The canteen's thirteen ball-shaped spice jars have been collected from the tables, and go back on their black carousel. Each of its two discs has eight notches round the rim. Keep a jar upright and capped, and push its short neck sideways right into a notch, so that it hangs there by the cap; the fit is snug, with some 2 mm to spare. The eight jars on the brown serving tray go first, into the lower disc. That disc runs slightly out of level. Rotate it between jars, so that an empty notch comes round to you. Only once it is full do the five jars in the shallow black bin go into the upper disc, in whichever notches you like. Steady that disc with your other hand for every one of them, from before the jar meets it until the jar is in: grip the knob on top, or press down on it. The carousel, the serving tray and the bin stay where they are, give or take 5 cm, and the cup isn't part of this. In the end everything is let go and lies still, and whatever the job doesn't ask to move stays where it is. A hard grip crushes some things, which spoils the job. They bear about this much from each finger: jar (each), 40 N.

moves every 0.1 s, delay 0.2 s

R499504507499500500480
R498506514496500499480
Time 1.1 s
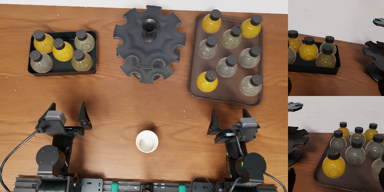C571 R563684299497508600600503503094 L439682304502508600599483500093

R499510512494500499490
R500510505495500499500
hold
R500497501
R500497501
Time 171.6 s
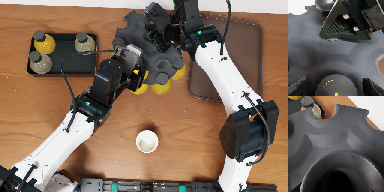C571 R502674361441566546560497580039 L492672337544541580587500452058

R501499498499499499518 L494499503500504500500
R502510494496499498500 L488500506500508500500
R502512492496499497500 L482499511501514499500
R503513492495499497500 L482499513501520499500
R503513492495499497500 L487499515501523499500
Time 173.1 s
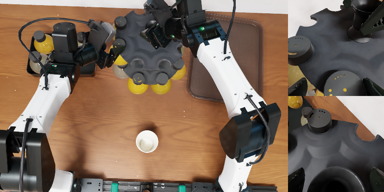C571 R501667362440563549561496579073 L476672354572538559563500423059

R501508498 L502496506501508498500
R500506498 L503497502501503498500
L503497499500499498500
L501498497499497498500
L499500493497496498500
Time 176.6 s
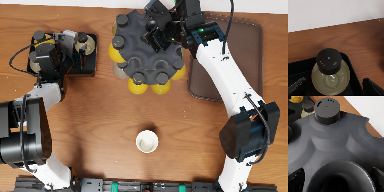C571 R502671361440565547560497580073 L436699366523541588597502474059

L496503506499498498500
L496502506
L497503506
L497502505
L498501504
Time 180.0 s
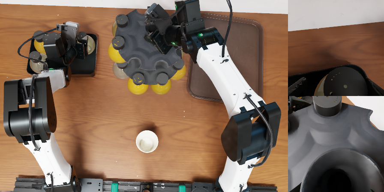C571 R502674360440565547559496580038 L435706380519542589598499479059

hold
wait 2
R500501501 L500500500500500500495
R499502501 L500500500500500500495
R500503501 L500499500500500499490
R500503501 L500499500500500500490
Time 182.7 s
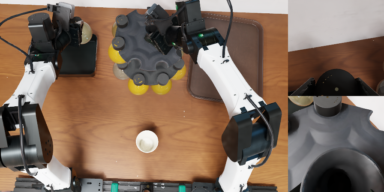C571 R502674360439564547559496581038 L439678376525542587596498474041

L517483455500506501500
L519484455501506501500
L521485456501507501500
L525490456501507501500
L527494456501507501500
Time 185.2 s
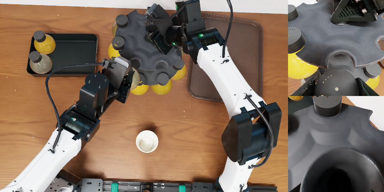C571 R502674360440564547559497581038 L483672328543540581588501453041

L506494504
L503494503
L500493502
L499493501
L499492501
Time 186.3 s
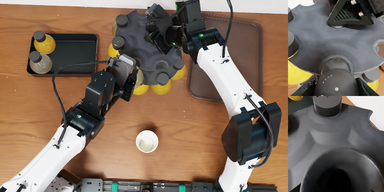C571 R502674360440564547559497580038 L486672330542540581588501453041

L500497499
L499497499
L500498499
hold
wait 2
L501501504
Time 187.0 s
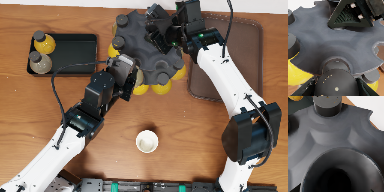C571 R502674360440564547559497580038 L486671330543539582589501454041

L502501507499501500500
L503502510
L505504512
L507504511
L506503511
L506502510
L506501510499502500500
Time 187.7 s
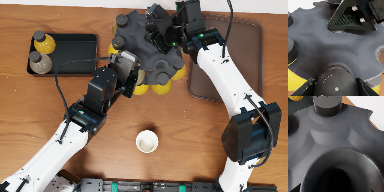C571 R502674360440564547559497580038 L488672333542540581589501454041

L506500510
L506500509
L505500507
L504500505
L504500504
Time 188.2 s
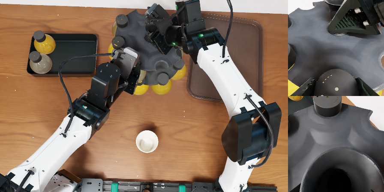C571 R502674360440564547559497580038 L489672335541541581589501454041

L504500504
L504500503
L503500502
L502500500
L502500500
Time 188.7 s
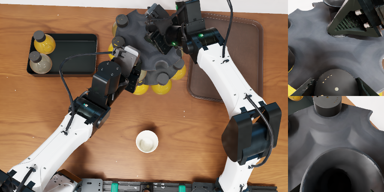C571 R502674360440564547559497580038 L489672336542541581589501454041

hold
hold
hold
hold
R500498500 L501500499500500500518
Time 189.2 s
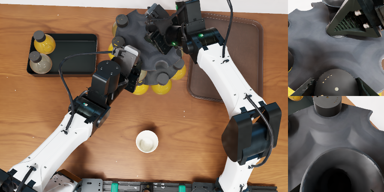C571 R502674360440564547559497580038 L490672336543541580588500453041

R500495500 L501500499500500500518
R500494500 L500502499499500501511
R500494500 L497505499
R500494499 L497505500
R500494499 L497505500
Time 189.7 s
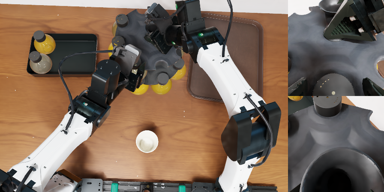C571 R502674360440565547559497580038 L491671337545540580587499452058

R500494499 L497504500
R500494499 L498504500
R500494499 L498502500
R500494500 L499502500
R500494500 L499502500
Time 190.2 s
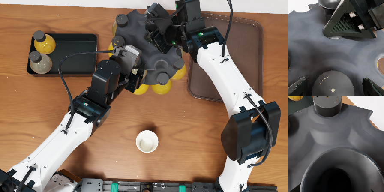C571 R502674360440565547559498580038 L490672336544541580587499451058

R500494500
R499494500 L498501501
R499494500
R500495500
R500495500
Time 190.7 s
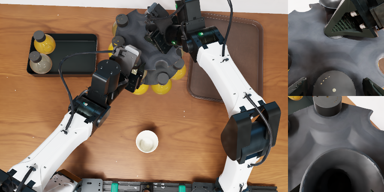C571 R502674360440565546560498580038 L490672336544541580588500452058

R499495499
R499495499
R499495500
R500495500
R500496500
R499495500
R500496500
R500496500
R499496500
R500496500
R500496500
R500496500
R500496500
R500496500
R500495500501500500535
R500494500501500500535
R501494500501500500518 L495500503500504500500
R501497498 L489500506501507500500
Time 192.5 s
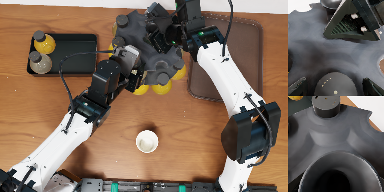C571 R502673360440565547559497580063 L490672336544541580588500452058

R501497498 L483499511501513499500
R501496499 L483498514502519499500
R501497499 L486496516503522498500
R501498499 L493493514504524498500
R501501498 L498491512504525497500
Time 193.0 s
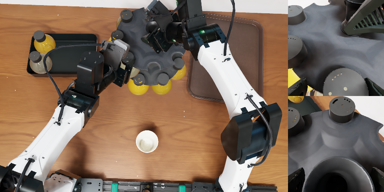C571 R502671361440564547559497580072 L481674342549542576584500446059

L500490511504524497500
R501502499 L501490510504521497500
R501502499 L502490509505519497500
R501502499 L502490508504517497500
R501502499 L501491507504515498500
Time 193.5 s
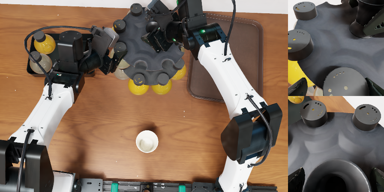C571 R502670361440564547559497580072 L477674351565541564570499429059

R501502499 L501491506504513498500
R501502499 L501491505504511498500
R501502499 L502492504503509498500
R501503499 L501493502503507498500
R501503499 L502493498503502498500
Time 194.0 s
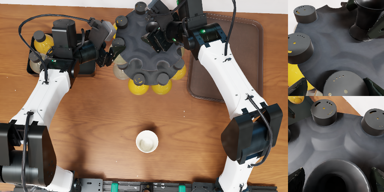C571 R502670360440564547559497580072 L476673355574539555560500420059

R500503499 L502494495502498498500
R500503499 L500494493501497498500
R500503499 L497496489499495498500
R500503499 L491490486500494498500
R500503499 L486486482500492498500
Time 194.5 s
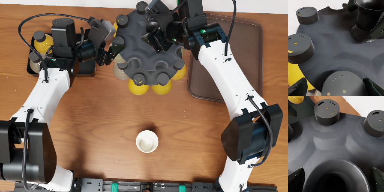C571 R502670360440564547560497580072 L476673355574538555560501420059

R500503499 L476485479500488498500
R500503500 L465487478499484498500
L469492483499486498500
L467501488498485498500
L464511491497485498500
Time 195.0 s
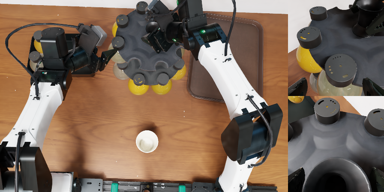C571 R502670360440565547560497580072 L469669349567537565569502428059

L462513492498484498500
L461513494499484498500
L461513494499484498500
L461515495499484498500
L461516495499484498500
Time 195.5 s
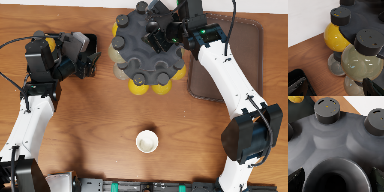C571 R502670360440565547560497580072 L456672347555538574580501440059

L460517495499484498500
L461517495499484498500
L461518495498484498500
L460521495498484497500
L460522495498484497500
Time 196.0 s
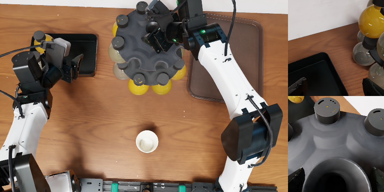C571 R502670360440565547560497580072 L438679347536539585592502460059

L460527495496484496500
L460528495496483496500
L461526495497484497500
L461527494497483497500
L461526494497483497500
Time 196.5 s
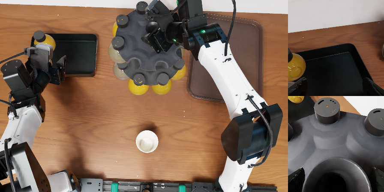C571 R502670360440565547560497580072 L422686347518539590598502479059

L463526493497484496500
L473520493497488496500
L478518493498490496500
L481514495499491497500
L481516494498491497500
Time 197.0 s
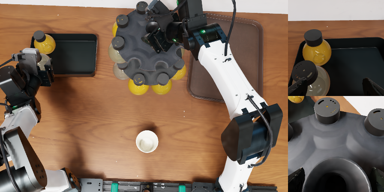C571 R502670360440565547560497580072 L408693347503540591600501496059

L484515494498492496500
L486512494499493497500
L488510495500494497500
L490510495500494497500
L490510494499494497500
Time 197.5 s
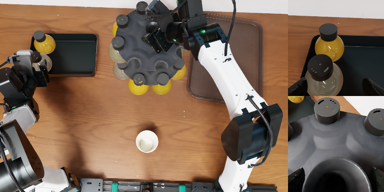C571 R502670360440565547560497580072 L401696347495541591600501506059

L490511494499495497500
L491510494499495497500
L494508495499496497500
L497505495500497497500
L498504495500498497500
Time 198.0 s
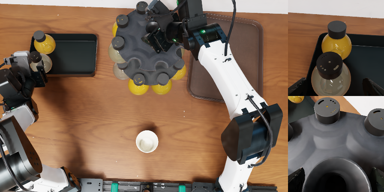C571 R502670360440565547560497580072 L398698346491541591600501510059

L498505495500498497500
L498505496500498498500
L500505496
L501504497
L500502498
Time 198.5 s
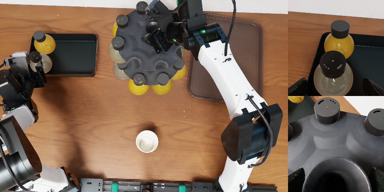C571 R502670360440565547560497580072 L397699346490541591599499512059

hold
hold
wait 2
R500504499500500500495 L499501504
R500509499499500500495 L498503508
R501511498500500500490 L497505512
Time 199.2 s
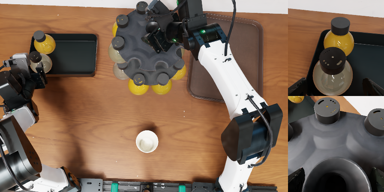C571 R502670360440565547560497580072 L398700345490542590599498512059

R500510499501500500490 L497503517
R501505498500500500490 L496498523
R501501497500500500490 L495496525503501502500
R502501497499500499490 L498495521502502502500
R502501497499501499490 L499495520502502502500
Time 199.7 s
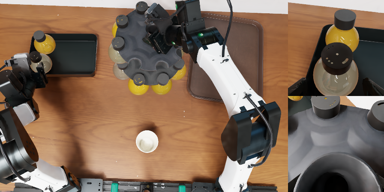C571 R502674360440564547559497580054 L396705348489544589599498514059

R502501498500501499490 L500494520502502502500
R502501498500501499490 L500495519502502502500
R502501498499501499490 L501494516502502502500
R502501498500501499490 L500493516503502502500
R502500498500501499495 L500493517503502503500
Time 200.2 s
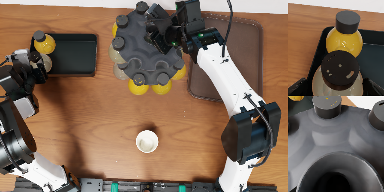C571 R502674360439564547559497581039 L395707352489544589599498513059

R502501498500501499495 L500494517502502502500
R502500499499500499495 L501494517502502502500
R501500500500500499505 L501493515502501502500
L502493512502501502500
L502492510502501502500
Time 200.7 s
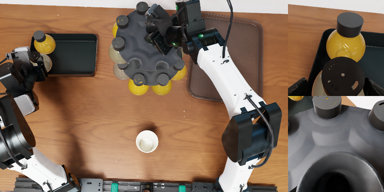C571 R502674360439564547559497580038 L394708355489543589599498513059

L502491510502502502500
L502491510502502502500
L503491510503502502500
L502493508
L502498504
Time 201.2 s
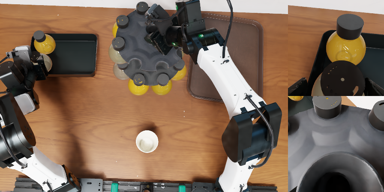C571 R502674360439564547559497580038 L394708356488543589599499513059

L500499502
hold
hold
hold
hold
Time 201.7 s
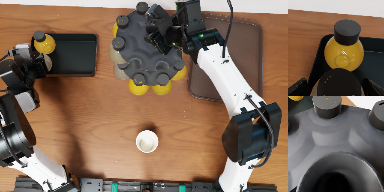C571 R502674360439564547559497580038 L394706358489542590599500512059

hold
L500500500500500500495
R499499502 L500499500500500500495
R499499502 L500499500500500500490
R500499502 L500499500500500500490
R500499502 L500500500500500500490
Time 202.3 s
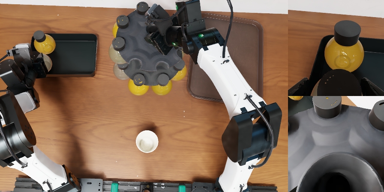C571 R503674360440565547559497580038 L394706358489541590599500512053

R499499502 L500500500500500500490
L500500500500500500490
L500500500500500500490
L500500500500500500495
L500500500500500500495
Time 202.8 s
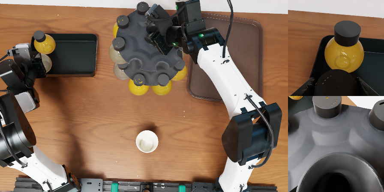C571 R503674360440565547559497580038 L394706358489541590599500512041

L500490500500501500495
L500481500500502500505
L501466500500504500500
L502452500502506501500
L503441503506508502500
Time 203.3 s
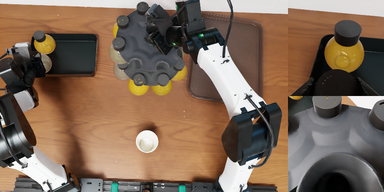C571 R503674360440565547559497580038 L394706358489543590599499512041

L506436501507509503500
L511440496506510502500
L515441494506511501500
L511454496506509502500
L519462493506508502500
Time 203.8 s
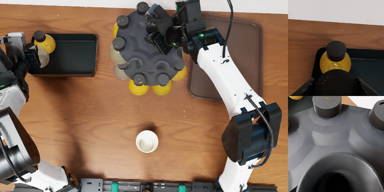C571 R503674360440565547559497580038 L397690358498545589600498504041

L529472487504508501500
L539473483503509500500
L533482485502508500500
L536492483501508499500
L539500480499508499500
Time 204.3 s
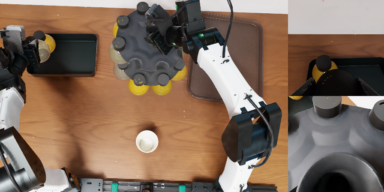C571 R503674360440565547559497580038 L404677356504540591600500496041

L546501478499509498500
L535497483500506499500
L533497482500505499500
L536500480499505498500
L542501477499506498500
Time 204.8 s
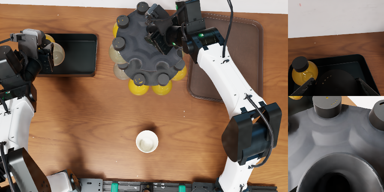C571 R503674360440565547559497580038 L417675351512540591599500486041

L530500482500504498500
L529501482499503498500
L532503481498503498500
L540502478498504498500
L527502482499502498500
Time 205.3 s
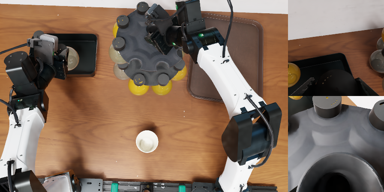C571 R503674360440565547559497580038 L433673346521539590597501477041

L526503482499502497500
L529505481498502497500
L538504479498503498500
L526503483498502498500
L524504483498501498500
